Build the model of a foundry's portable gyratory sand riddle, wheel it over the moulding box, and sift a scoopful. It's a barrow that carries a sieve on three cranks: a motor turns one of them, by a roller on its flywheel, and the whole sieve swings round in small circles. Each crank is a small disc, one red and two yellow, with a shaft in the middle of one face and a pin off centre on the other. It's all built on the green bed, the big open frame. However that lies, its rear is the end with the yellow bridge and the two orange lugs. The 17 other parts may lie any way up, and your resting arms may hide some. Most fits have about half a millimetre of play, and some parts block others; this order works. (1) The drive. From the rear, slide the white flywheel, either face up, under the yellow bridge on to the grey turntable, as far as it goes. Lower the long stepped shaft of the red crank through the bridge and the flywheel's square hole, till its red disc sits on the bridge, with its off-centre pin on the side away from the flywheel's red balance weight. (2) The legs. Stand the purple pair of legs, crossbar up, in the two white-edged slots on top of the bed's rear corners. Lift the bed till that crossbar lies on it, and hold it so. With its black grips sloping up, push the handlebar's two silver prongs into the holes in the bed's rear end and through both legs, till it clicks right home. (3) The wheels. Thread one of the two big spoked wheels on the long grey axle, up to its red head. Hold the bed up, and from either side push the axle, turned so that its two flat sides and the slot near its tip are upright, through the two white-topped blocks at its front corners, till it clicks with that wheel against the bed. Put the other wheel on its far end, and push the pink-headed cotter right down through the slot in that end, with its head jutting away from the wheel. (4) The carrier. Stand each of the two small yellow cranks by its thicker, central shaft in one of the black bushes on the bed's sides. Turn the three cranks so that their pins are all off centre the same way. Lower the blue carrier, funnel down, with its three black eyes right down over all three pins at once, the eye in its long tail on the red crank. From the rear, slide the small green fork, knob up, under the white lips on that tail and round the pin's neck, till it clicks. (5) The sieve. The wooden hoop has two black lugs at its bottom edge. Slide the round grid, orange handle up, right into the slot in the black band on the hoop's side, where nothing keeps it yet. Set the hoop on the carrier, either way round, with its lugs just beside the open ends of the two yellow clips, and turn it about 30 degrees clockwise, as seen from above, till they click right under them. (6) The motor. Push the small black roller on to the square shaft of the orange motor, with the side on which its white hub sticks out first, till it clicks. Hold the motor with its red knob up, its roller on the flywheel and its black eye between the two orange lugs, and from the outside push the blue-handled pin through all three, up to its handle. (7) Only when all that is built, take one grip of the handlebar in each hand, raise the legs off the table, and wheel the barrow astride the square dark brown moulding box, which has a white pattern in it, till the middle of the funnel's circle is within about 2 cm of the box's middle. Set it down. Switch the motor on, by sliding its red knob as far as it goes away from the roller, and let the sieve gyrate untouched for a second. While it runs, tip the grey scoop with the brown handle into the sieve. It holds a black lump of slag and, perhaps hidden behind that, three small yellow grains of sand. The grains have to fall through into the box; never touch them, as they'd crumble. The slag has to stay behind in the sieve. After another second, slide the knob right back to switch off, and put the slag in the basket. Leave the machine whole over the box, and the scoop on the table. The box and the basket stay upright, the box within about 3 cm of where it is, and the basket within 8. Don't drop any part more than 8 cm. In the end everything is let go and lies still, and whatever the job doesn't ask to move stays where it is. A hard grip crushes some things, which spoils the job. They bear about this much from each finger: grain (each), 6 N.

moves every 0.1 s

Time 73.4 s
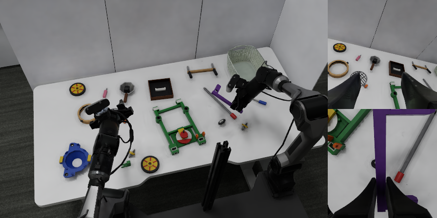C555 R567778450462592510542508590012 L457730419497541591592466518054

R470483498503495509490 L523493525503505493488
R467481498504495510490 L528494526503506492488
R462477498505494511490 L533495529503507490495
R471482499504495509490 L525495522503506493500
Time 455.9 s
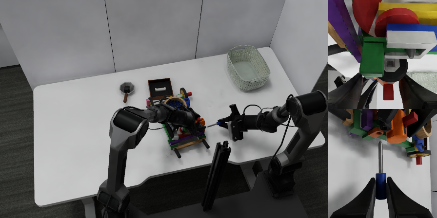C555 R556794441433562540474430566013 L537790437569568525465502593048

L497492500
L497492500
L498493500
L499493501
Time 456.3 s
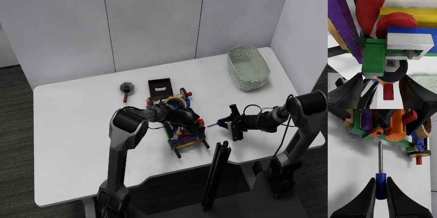C555 R556794441433562540474430566013 L536790436567570523465503594048

L499492501
L500492501
L500492501
L500493501
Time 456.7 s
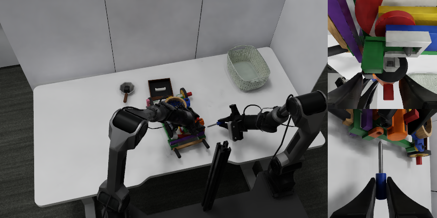C555 R556794441433562540474430566013 L536789437567570524465502594048

L500495501
L500497500
hold
hold
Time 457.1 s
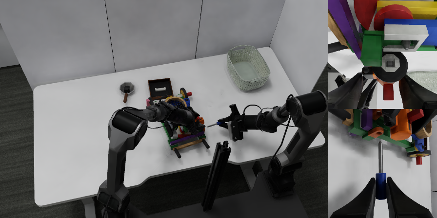C555 R556794441433562540474430566013 L536788437567570525465501594048

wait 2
L500502498
L501504497499500501490
L501504497
L501504498
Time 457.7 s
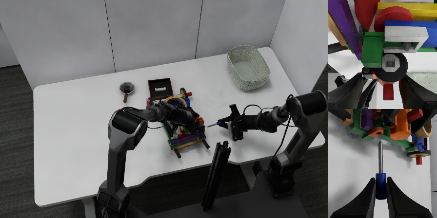C555 R556794441433562540474430567013 L536788437567570525464501593048

L501505497
L501505497
L500505497
L500505497
L501505498
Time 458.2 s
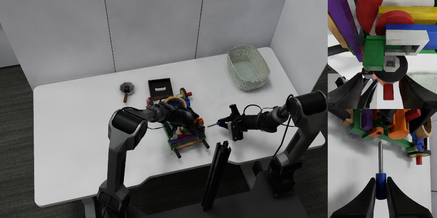C555 R556794441433562540474430566013 L535789436567570525465501594048

L502504499
L503504499
L504504500
L503506499
L503508499
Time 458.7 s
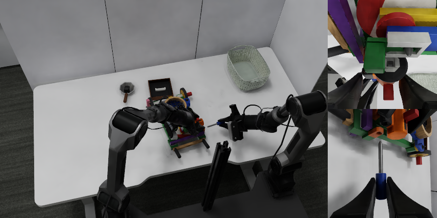C555 R556794441433562540474430567013 L535789436566571524465501594048

L502509500
L501511499
L501510500
L500509500
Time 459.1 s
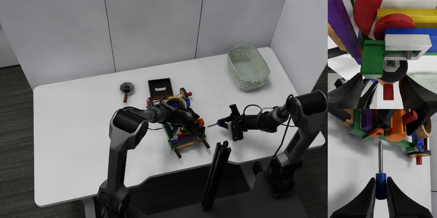C555 R556794441433562540474430567013 L536790437567570525465500594048

L499509501
L498509502
L498510501
L499508501
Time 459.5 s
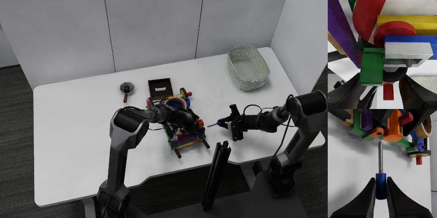C555 R556794441433562540474430567013 L536792437567571524465501594048

L500506501
L501505500
L501504500
L500504500
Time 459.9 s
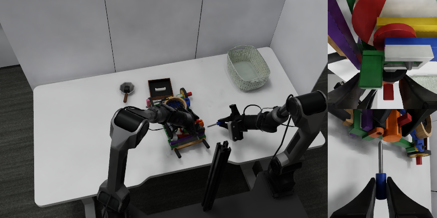C555 R556794441433562540474430567013 L536792437567571524465501594048

L500504501
L500503500
L501501500
hold
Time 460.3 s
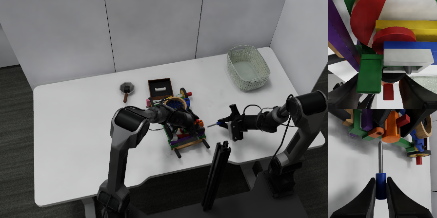C555 R556794441433562540474430567013 L535793437567571524465501594048

hold
hold
L500500499500499500514
L500500499500499500505
hold
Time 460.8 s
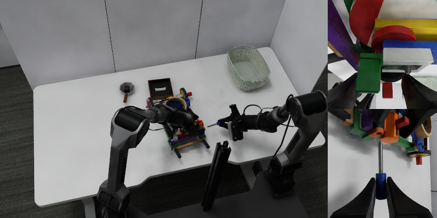C555 R556794441433562540474430567013 L536793437567570525464501593054

hold
hold
hold
hold
L499502500
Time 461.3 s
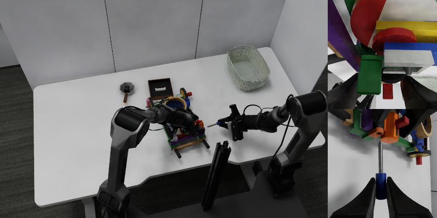C555 R556794441433562540474430567013 L535793437567570525464502593052

L499503501
L500504501
L500505500
L500505500
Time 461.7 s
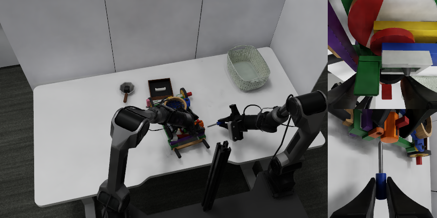C555 R556794441433562540474430567013 L535793437567570526464501593052

L500505499
L500504499
L500504499
L500504499
L500504499
L500503499
L500503499
L500503499
L500502499
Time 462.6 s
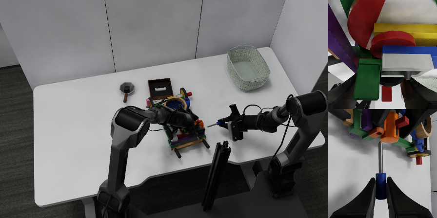C555 R556794440433562540474430567013 L535794437567570526463501593052

L500502499
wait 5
R497501499
R495502498501500501490
R494503498
R496501500
R498499501
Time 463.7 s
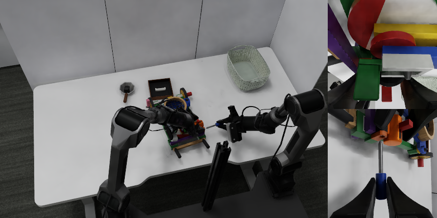C555 R555795440433562540474430566013 L535794437567570526463501593052

hold
hold
hold
hold
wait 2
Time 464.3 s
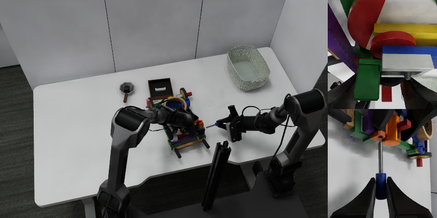C555 R555795440433562540475429566013 L535794437567570526463501593052

hold
hold
R499500499499500499490
R498500498
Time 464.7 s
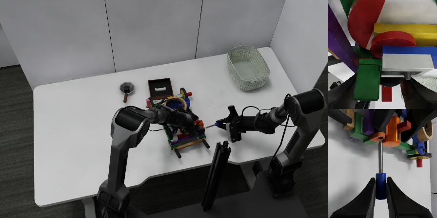C555 R554795440432562540475429566013 L535794437567570526463501593052

R498500499
R499500500
R499500501
R499500501
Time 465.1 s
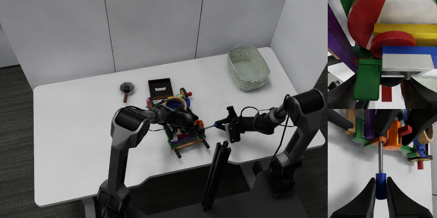C555 R553795439432562539475430567013 L535794437567570526463501593052

hold
hold
R502500502
R502500502
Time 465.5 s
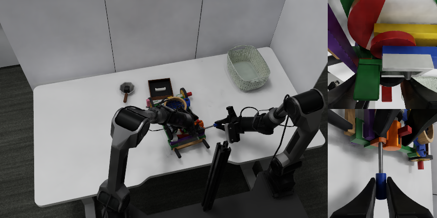C555 R553795439432562540475430567013 L535794437567570526463501593052

R501500502
hold
R500499501
R498499500
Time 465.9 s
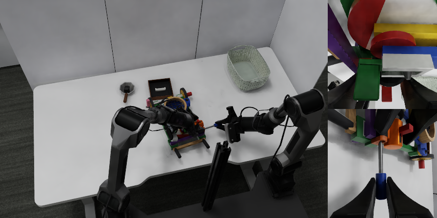C555 R553795439433563540474430567013 L535794437567570526463501593052

R496499499
R494499499
R492499498
R490499497
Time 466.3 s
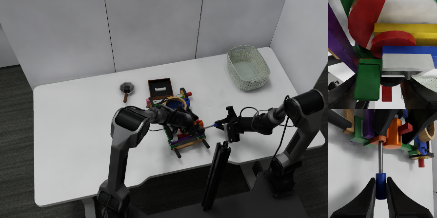C555 R553795439434563541475431568013 L535794438567570526463501593052

R491499496
R492499496
R493499497500497500490
R493499497501496500490
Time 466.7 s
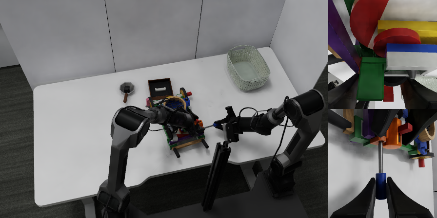C555 R552795439435564542476431568013 L535794438567570526463501593052

R494499497501497500490
R493499497501496500490
R493499497500496501490
R494499497500497501490
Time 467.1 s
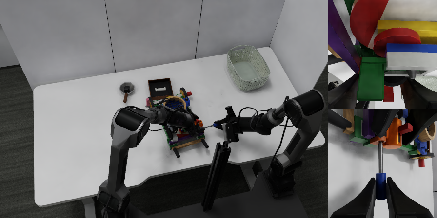C555 R552795439435564542476431568013 L535794438567570526463501593052

R497499498501497501490
R500499499501496501490
R500499499501496501490
R501499500500497501490
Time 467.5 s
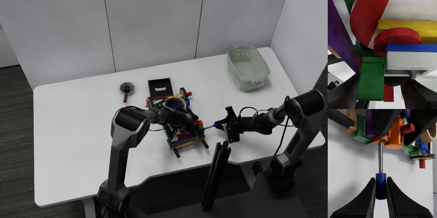C555 R553795439435564540473431567013 L536794437567570526463501593052

R503498501
R503498502
R503497503
R503496503
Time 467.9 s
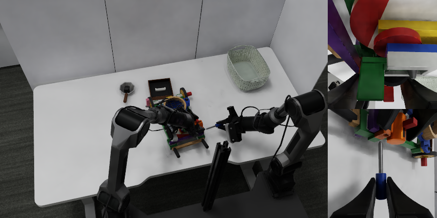C555 R555796439435565540472432568013 L536794437567570526463501593052

R502496503501499503490
R499496502501499503490
R497496501501499503490
R497496501501499503490
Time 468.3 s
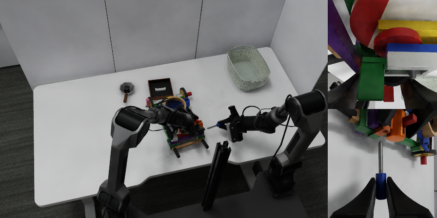C555 R556796440435565540473431567013 L536794437567570526463501593052

R497496501
R497496500
R497498500
hold
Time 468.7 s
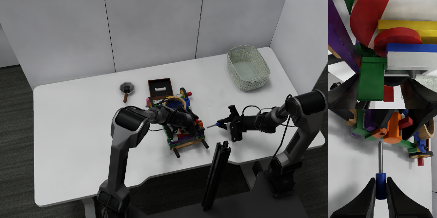C555 R555794440433563540474430566013 L536794437567570526463501593052

hold
hold
hold
hold
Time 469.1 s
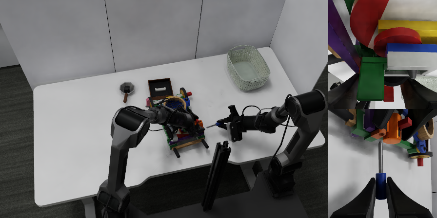C555 R555794440433563540474430566013 L536794437567570526463501593052

hold
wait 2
R497499500501501500490
R495497500502502501490
R495498500502502501490
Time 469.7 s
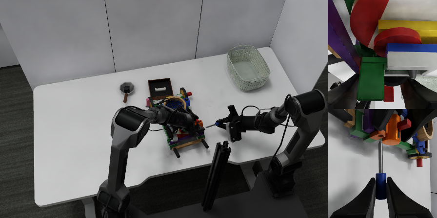C555 R554794440433562541474429565013 L536794437567570526463501593052

R498499500
R499500498
R500501497
R500501497
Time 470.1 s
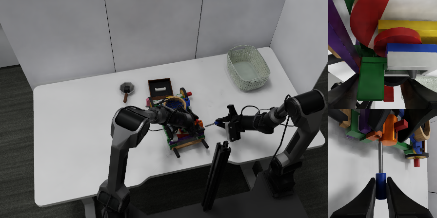C555 R554794441433561542475428565013 L536794437567570526463501593052

R500502497
R500501497
R501501498
hold
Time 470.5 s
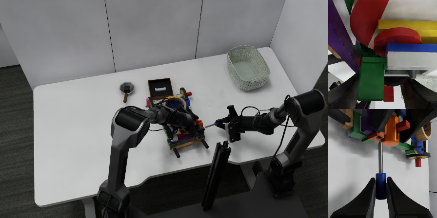C555 R554794440433562542475428565013 L536794437567570526463501593052

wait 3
R499500499499500500490
R498500499
R498500499
R498500499
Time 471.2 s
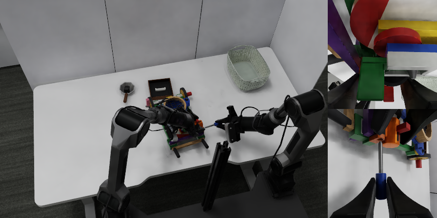C555 R553794439433562541475429566013 L536794437567570526463501593052

R498501500
R498501500
hold
hold
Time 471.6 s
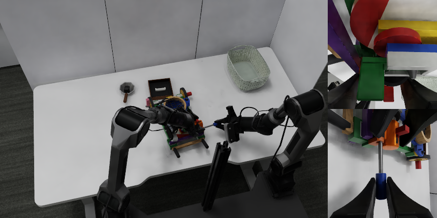C555 R552794439433561542476429566013 L536794437567570526463501593052

hold
hold
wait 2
R500501500
R498500500
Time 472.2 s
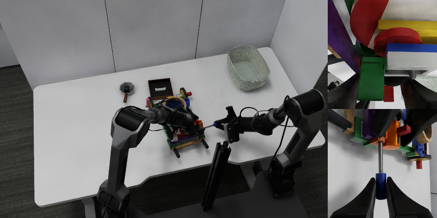C555 R552794439433562541475429566013 L536794437567570526463501593052

R496500499
R495499499
R493499499
R492499499
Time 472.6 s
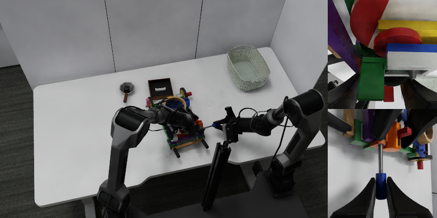C555 R551795439434562542476430567013 L536794437567570526463501593052

R494499499
R496499500
R497499501
R497499501
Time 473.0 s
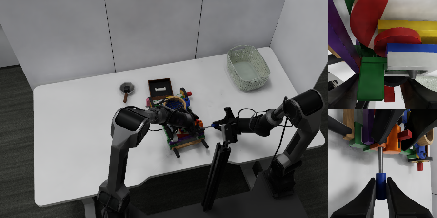C555 R551794438434562542476430567013 L536794437567570526463501593052

R497499501
R498499500
R498499501
R499499501
hold
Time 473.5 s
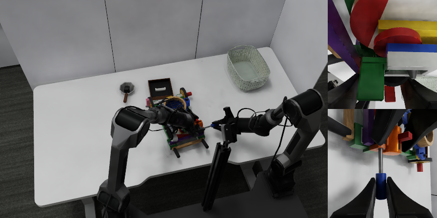C555 R550794438434562542475429566013 L536794437567570526463501593052

hold
hold
R497499499
R494500498
R494500498
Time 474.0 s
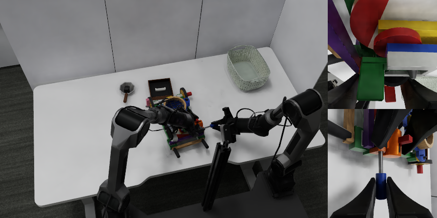C555 R549794438433562541475429566013 L536794437567570525463501593052

R494500498
R494500498
R494500498
R494500498
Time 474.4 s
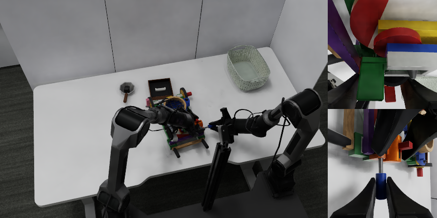C555 R547794437433562541475429566013 L536794437567570525463501593052

R493500498
R493500498
R492500498
R492500497
